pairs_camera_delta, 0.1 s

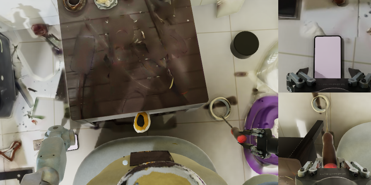R 335 148 1271, -51 -8 85, 0 99 10, 33. L -339 220 1644, -18 18 97, -17 -97 15, 93. Camera 1674, 0 -15 -99

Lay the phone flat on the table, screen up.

R: rotation rx=+0.0 ry=+0.0 rz=+0.0 grip=-33 | L: position x=-1 y=+2 z=+2 rotation rx=-0.1 ry=+0.0 rz=+0.0 grip=-41
